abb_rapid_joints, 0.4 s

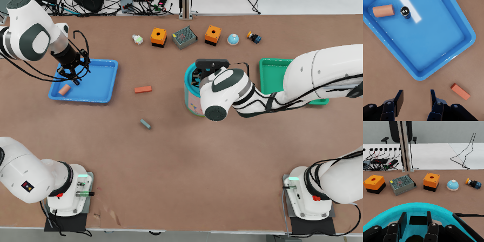R joints 28 12 28 -128 -97 130 130, 473 -89 213, 86 -1 -50, -1 -100 0, 37. L joints -38 -17 29 -143 3 126 -59, 426 453 223, -3 -11 -99, 74 -67 5, 48. Camera -98 3 1024, 36 2 -93, 1 -100 -2
T_ROB_R: MoveAbsJ [28.0,11.8,27.5,-128.0,-96.6,130.3,130.4], vmax, fine, tool0;
T_ROB_R: g_MoveTo 37.0;
T_ROB_L: MoveAbsJ [-37.8,-17.4,29.3,-143.0,2.7,126.2,-59.0], vmax, fine, tool0;
T_ROB_L: g_MoveTo 47.8;

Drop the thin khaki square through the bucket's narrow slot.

T_ROB_R: MoveAbsJ [27.2,7.8,27.8,-128.4,-92.6,132.1,126.0], vmax, fine, tool0;
T_ROB_R: g_MoveTo 37.5;
T_ROB_L: MoveAbsJ [-43.8,-15.6,30.6,-147.8,-11.3,132.4,-56.1], vmax, fine, tool0;
T_ROB_L: g_MoveTo 47.2;
